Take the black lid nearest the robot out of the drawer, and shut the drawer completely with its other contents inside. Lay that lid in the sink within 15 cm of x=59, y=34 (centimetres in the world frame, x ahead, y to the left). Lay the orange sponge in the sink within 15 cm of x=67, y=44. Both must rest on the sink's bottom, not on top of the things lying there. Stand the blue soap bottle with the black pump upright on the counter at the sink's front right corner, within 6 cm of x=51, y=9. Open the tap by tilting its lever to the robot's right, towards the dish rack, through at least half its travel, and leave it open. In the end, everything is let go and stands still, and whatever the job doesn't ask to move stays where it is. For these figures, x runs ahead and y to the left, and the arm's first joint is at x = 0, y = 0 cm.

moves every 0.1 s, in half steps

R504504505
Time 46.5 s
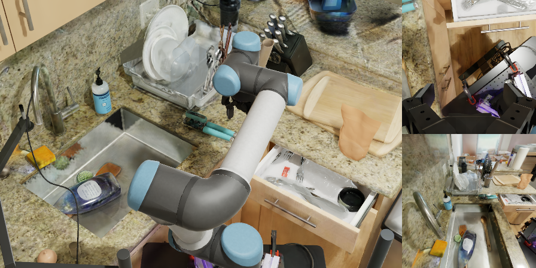C543 R528779559501600498574498433085

R514514515501498502500
R531530532504494505500
R552552553506490508500
R577574570510486510500
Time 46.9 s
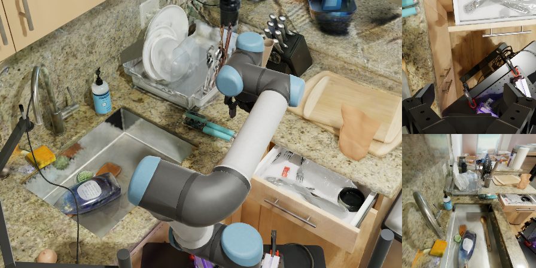C543 R531782563500600500576500435085

R603598585513482510500
R628620591517478512500
R651638592521474512500
R672656586524472509500
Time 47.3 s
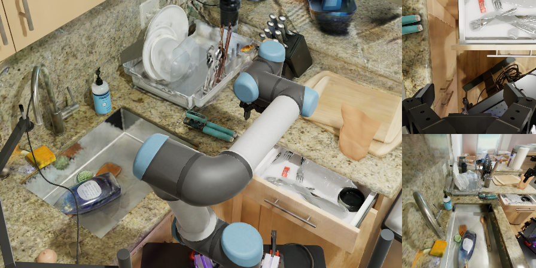C543 R545794574495600507581508442085

R689668573529470508500
R649634549524476505500
R657640533525474504500
R663648518529474498500
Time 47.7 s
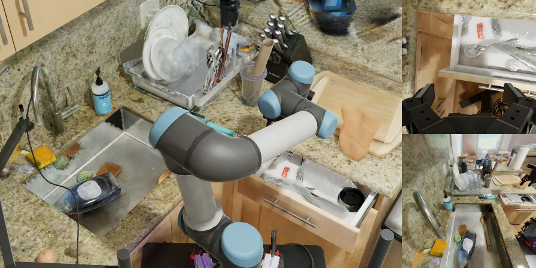C543 R563810581492598516586515451085

R678662502531470494500
R688672484536468491500
R686674466536468485500
R677668446537468482500
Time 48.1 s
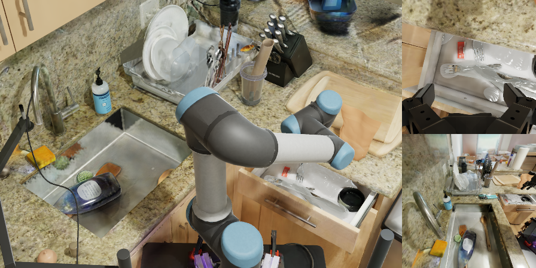C543 R588831581492595530592518467085

R661658432536470478500
R643644421534472475500
R622630416531474472500
R602612416526476471500
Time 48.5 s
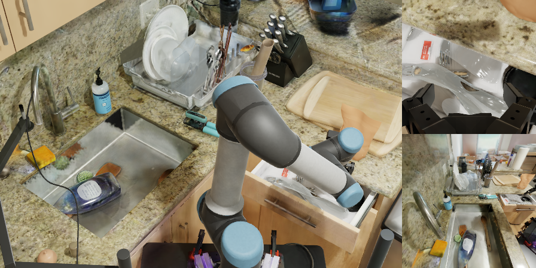C543 R606848573497590543597512480085

R580596420522480473500
R563578428519482476500
R546560441514486479500
R529544456509490486500
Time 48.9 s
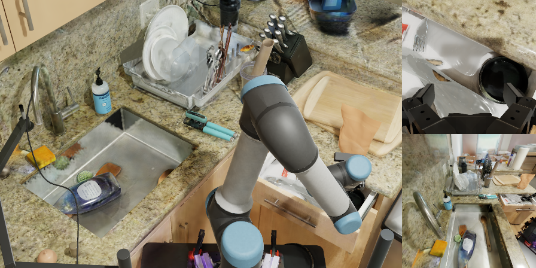C543 R615858565503586550599503489085

R516528471506494491500
R507518482504498495500
R502512489
R498508494
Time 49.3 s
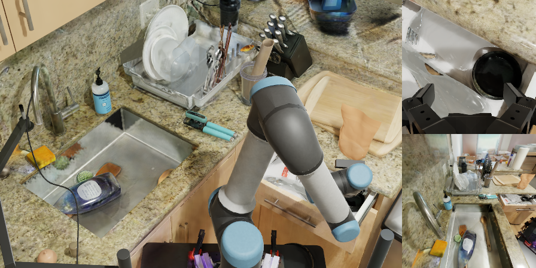C543 R617860562505585552600499491085

R498506497
R496506498
R496504498
R497504500
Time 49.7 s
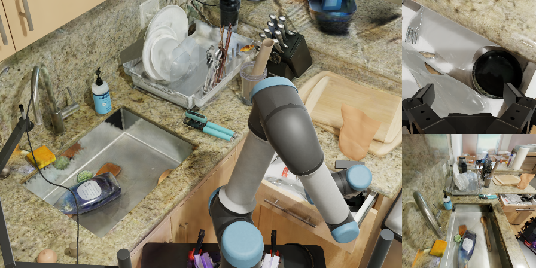C543 R617860562505585552600499490085

hold
hold
hold
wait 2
R502508506496496501460
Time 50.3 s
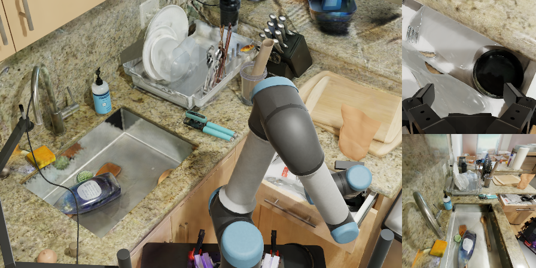C543 R617861562505585552600500490085

R505518514491494502460
R507526520486490501460
R508532524484488502490
R508536527483486500460
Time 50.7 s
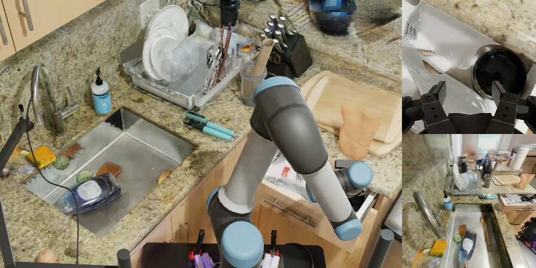C543 R617864563503587548600500494051

R507538530483486500468
R507538530483486500481
R509540528483488500481
R508540524486490501492
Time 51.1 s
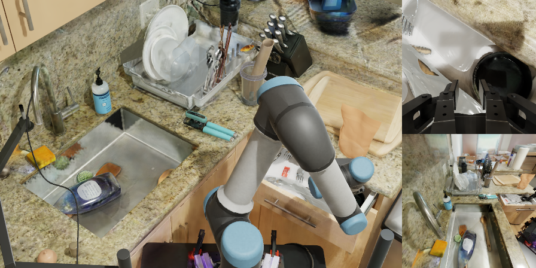C543 R618868567500591542600500499026

R508542521490492500500
R506540515493494500500
R507538512
R504532509
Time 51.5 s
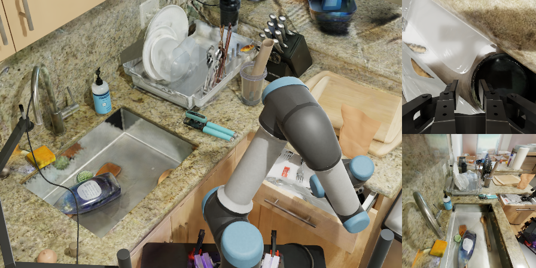C543 R619873569499592539600501501026

R503524508
R504516505
R502508503
R502504503500500500474
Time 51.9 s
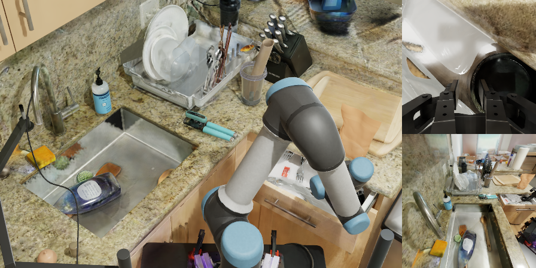C543 R619876569498592539600501502026

R502500503500500500474
R502500503500500500474
hold
R498490501500500500487
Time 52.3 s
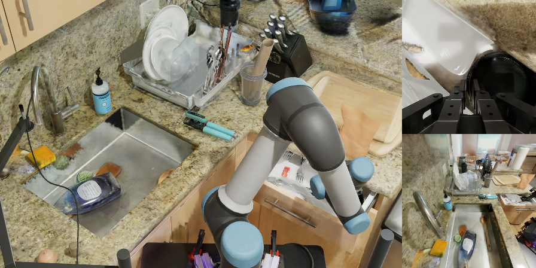C543 R620876569499592539600501502008

R494482499500500500492
R491464494500500500492
R486448491500500500492
R475440476
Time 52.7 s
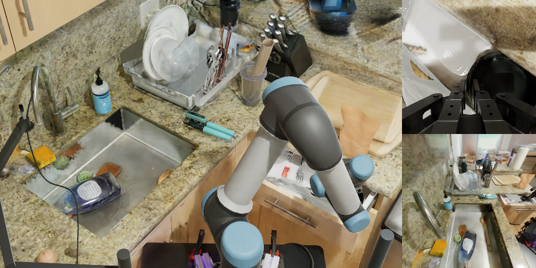C543 R619872569498592539600501502008

R465436464
R457436450
R451438442
R441436441
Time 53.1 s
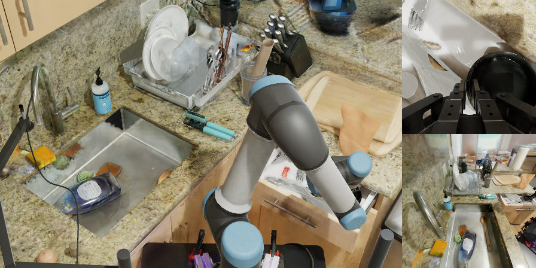C543 R614865564498592538600501502008

R434436445
R416428461
R400422477
R380412497
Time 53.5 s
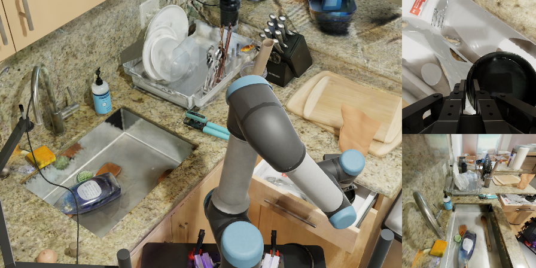C543 R605857559498592539600501502008

R365406513
R352402526
R384424522
R379424525
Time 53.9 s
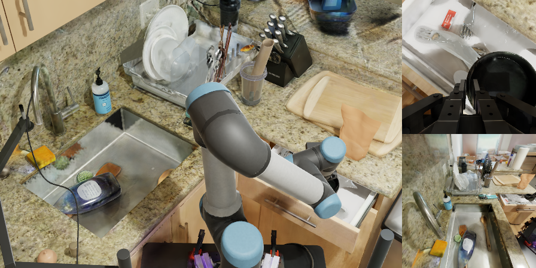C543 R590846562498592539600501502008

R376422528
R364414532
R354406535
R385426526
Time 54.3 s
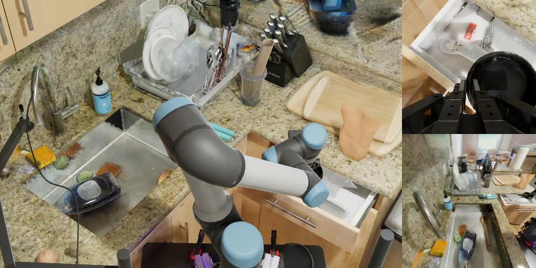C543 R574836566498592539600501502008

R380424527
R379420528
R367410532
R356402535
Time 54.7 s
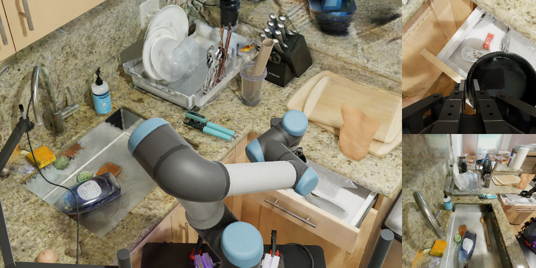C543 R560826570498592538600501502008

R386422525
R383420527
R379418528
R367410532
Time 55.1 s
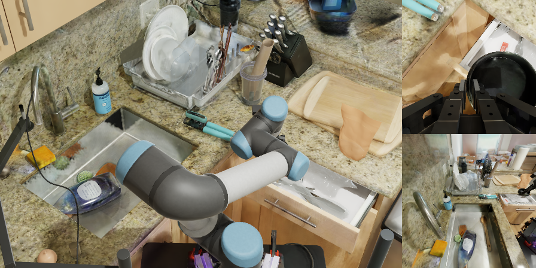C543 R545817573498592538600501502008

R376416531
R389424525
R420446517
R450464510
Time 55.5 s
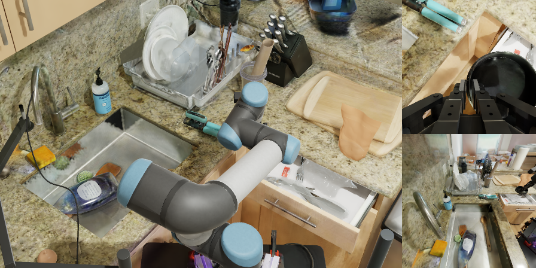C543 R532808577498592538600501502008

R472480503
R487488502
R494494499
R497496500
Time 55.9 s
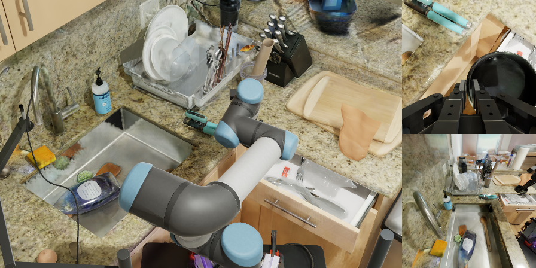C543 R529806577498592538600501502008

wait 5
R496502505500496500492
R481508524499488498492
R456516551499472498492
R422528583499454498492
